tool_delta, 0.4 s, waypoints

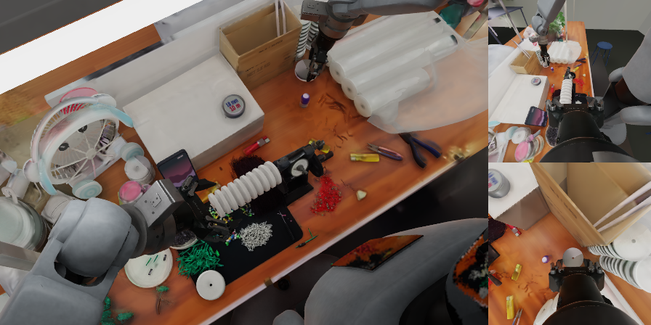R 185 947 646, -16 99 2, 13 0 99, 65. L -31 714 194, 53 76 38, 59 0 -81, 84. Camera 996, 0 93 36, 100 0 0

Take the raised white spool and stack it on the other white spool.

R496493478500500500490 L580480534497496504501
